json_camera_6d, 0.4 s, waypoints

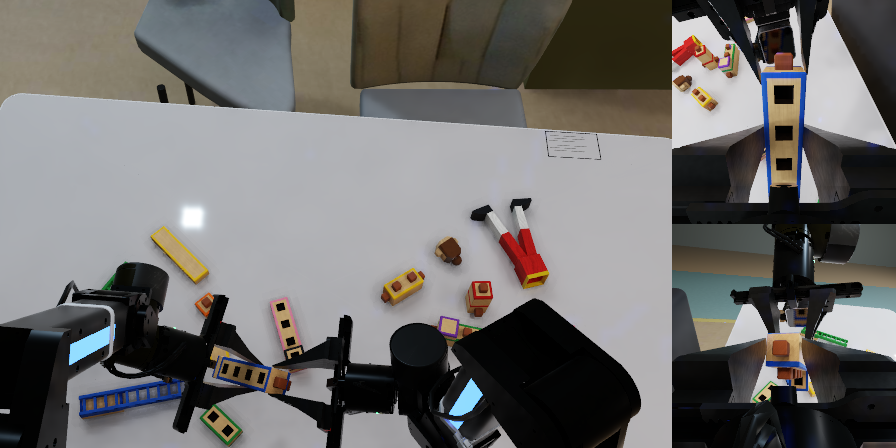R -70 196 795, -98 -2 21, 11 -91 40, 34. L -110 199 837, 75 37 55, -26 93 -27, 31. Camera 1023, 1 -50 -86
{"right": {"position": [-0.070, 0.196, 0.795], "rotation": [-0.178, -0.418, -0.891, 0.106, -0.908, 0.405], "gripper": 0.034}, "left": {"position": [-0.110, 0.199, 0.837], "rotation": [0.611, -0.055, -0.790, -0.260, 0.928, -0.266], "gripper": 0.031}}

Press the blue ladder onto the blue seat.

{"right": {"position": [-0.070, 0.195, 0.795], "rotation": [-0.177, -0.417, -0.891, 0.107, -0.909, 0.404], "gripper": 0.048}, "left": {"position": [-0.111, 0.200, 0.837], "rotation": [0.611, -0.054, -0.790, -0.263, 0.927, -0.267], "gripper": 0.000}}
